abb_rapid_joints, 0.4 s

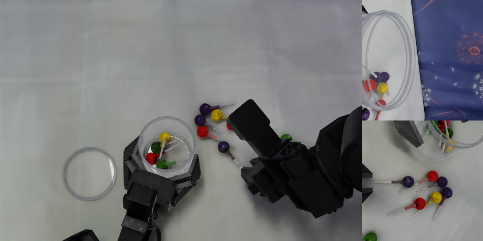R joints -37 -53 67 -120 -96 56 -48, 299 -128 65, 24 19 -95, 61 -79 -1, 14. L joints -1 29 -62 -86 18 -22 34, 358 18 51, 91 -37 -18, -37 -93 0, 99. Camera 157 8 862, 29 -1 -96, -5 -100 0
T_ROB_R: MoveAbsJ [-37.0,-53.1,66.8,-120.4,-95.7,55.9,-47.9], vmax, fine, tool0;
T_ROB_R: g_MoveTo 13.8;
T_ROB_L: MoveAbsJ [-1.5,29.4,-61.7,-86.3,18.0,-21.7,34.4], vmax, fine, tool0;
T_ROB_L: g_MoveTo 98.6;

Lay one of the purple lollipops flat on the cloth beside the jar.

T_ROB_R: MoveAbsJ [-36.5,-53.2,67.2,-120.6,-94.8,55.4,-48.2], vmax, fine, tool0;
T_ROB_R: g_MoveTo 14.8;
T_ROB_L: g_MoveTo 79.5;
